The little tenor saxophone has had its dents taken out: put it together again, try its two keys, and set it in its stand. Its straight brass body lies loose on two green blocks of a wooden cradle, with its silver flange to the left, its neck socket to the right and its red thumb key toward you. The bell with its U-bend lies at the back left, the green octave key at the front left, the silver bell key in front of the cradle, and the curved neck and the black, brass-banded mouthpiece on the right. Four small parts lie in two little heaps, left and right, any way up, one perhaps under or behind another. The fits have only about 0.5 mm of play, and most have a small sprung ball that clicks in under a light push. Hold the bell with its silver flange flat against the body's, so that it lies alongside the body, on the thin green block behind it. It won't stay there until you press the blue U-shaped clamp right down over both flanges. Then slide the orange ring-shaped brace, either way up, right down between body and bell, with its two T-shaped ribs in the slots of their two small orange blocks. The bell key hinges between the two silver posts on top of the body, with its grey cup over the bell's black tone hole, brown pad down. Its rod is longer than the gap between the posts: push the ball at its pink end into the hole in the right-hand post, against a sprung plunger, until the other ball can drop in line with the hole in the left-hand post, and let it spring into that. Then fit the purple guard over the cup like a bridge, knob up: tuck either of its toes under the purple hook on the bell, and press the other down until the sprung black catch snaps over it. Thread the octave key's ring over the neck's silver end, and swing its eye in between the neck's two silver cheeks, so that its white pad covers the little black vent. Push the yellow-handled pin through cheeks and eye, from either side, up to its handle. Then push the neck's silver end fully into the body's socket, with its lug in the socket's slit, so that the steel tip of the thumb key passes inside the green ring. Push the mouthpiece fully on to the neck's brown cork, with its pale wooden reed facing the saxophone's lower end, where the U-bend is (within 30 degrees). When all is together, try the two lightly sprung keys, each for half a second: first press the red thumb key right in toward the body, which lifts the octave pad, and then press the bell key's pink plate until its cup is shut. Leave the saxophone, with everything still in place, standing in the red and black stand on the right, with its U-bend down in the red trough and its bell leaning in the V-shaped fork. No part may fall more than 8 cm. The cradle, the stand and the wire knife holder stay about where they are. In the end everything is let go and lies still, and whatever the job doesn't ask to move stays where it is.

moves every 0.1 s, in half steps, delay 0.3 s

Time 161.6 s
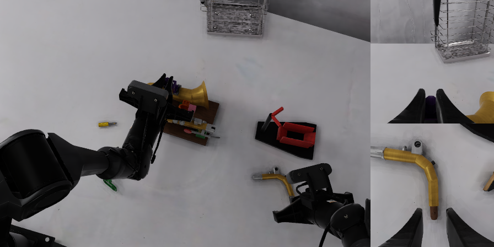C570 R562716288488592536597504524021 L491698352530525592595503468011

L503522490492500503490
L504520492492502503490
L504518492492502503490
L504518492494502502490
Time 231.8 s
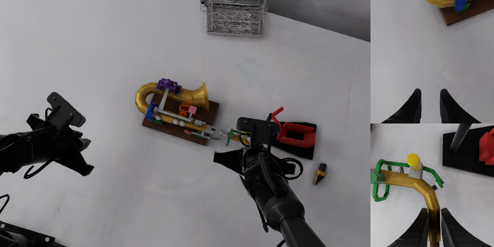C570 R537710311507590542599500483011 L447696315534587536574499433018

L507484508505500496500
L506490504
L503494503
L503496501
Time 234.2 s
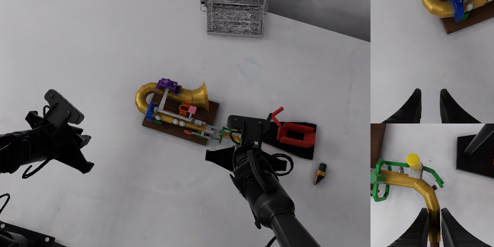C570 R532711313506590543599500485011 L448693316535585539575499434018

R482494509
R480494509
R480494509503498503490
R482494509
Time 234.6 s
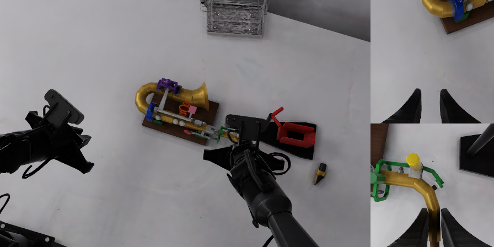C570 R531711313506590543599500485011 L448693316535585539575499434018

R486494507
R486494507505498502490
R486492507505496502490
R486492507505496502490
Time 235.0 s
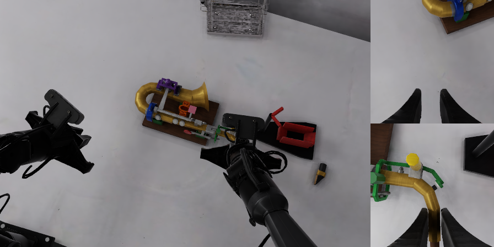C570 R530711314507590543599500485011 L448693316535585539575499434018

R486494507503496503490
R487494507503496503490
R487494507503496503490
R487494507
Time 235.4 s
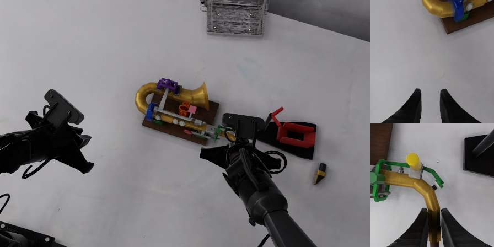C570 R530711314507590543599500484011 L448693316535585539575499434018

R496496501503498501514
R504500499500500500510
R502500499500500500507
R510500499
R512480485
R513460472496504499500
R543468466490508501500
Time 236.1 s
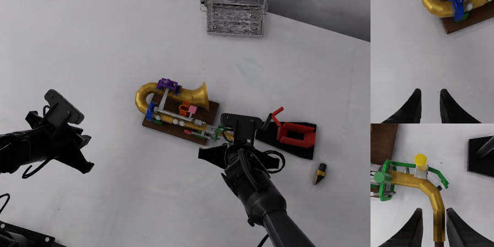C570 R529711314506590544599500486021 L448693316535585539575499434018

R573490461484512502500
R594514460479516501500
R609528453474518499500
R610532451472516499500
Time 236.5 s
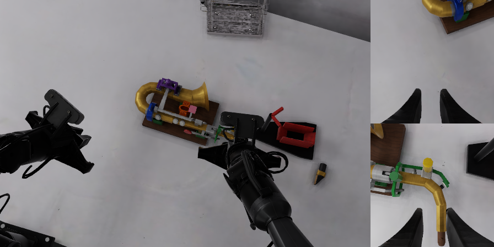C570 R529705313504589545599502487020 L448693316535585539575499434018

R600530452475516500500
R597530451475516500500
R598530448473516503500
R592530448473514503500
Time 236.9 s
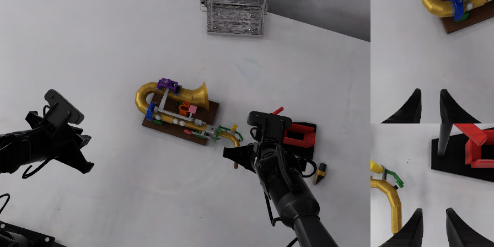C570 R542706311505592538598502481020 L448693316535585539575499434018

R593532446472514504500
R588534448472514504500
R584532451472514506500
R560526460479512505500
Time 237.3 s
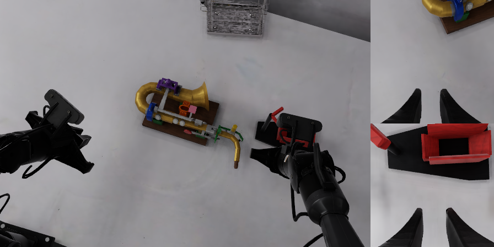C570 R556708308506595532597502475020 L448693316535585539575499434018

R550522461480510505500
R544522461480510505500
R544522461480510505500
R538520463482510504500
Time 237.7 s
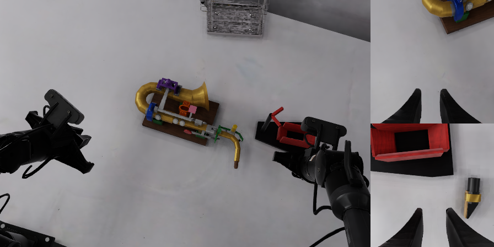C570 R567711305506597524596501470020 L448693316535585539575499434018

R532518463482508504500
R528518465485508505500
R526518465485508505500
R526518465485508505500
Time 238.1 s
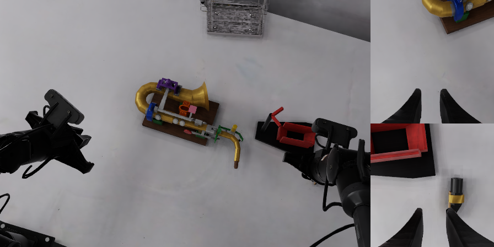C570 R572712304507598521595500468020 L448693316535585539575499434018

R524516466483508506500
R520514467485508505500
R514514467485506505500
R510514467487506505500
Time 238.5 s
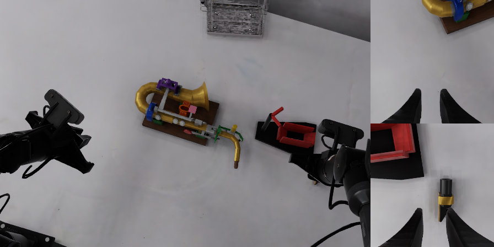C570 R576713303507598519594500467020 L448693316535585539575499434018

R508514468487506505500
R506514470489506504500
R506514470489506504500
R506512468487506505500
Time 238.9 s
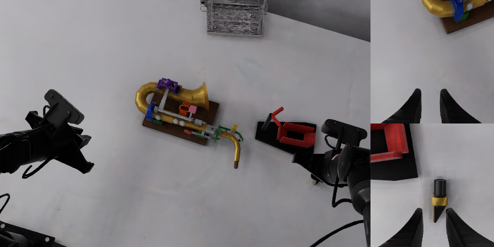C570 R577713303506598518594500467020 L448693316535585539575499434018

R505512473489506504500
R501510478492504503500
R500506487
R498504494
hold
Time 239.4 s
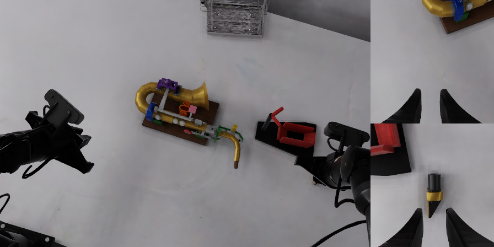C570 R578714300506599514594500465020 L448693316535585539575499434018

hold
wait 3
R505510513501500502516
R507520521501500502516
R510524528502500499509
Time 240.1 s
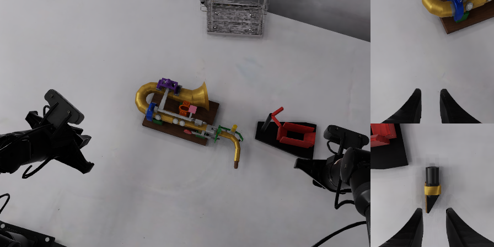C570 R578714299505599512594499465020 L448693316535585539575499434018

R511520532
R509514533506498498500
R507504527506498498500
R508504523506498498500
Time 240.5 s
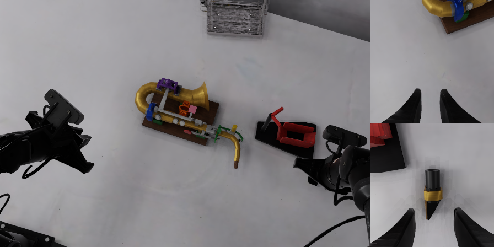C570 R578718300504599510593500463036 L448693316535585539575499434018

R507506519506498498500
R507512519506498498500
R507514519506498498500
R506510517506498498500
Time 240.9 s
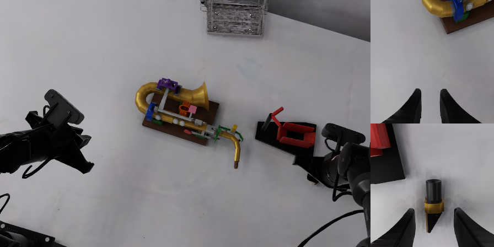C570 R579720301504599510593500463036 L448693316535585539575499434018

R505504515
R505500513
R504498511
R504498511
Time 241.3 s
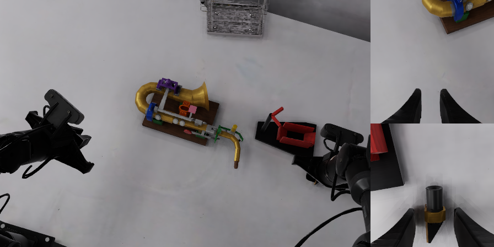C570 R579723302504599511593500463036 L448693316535585539575499434018

R503498509
R503498508
R502498506
R501498504
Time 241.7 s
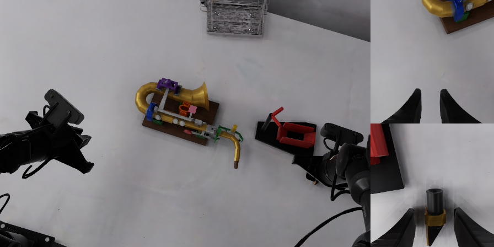C570 R579723303504599512593500464036 L448693316535585539575499434018

hold
hold
hold
R500500500500500500464
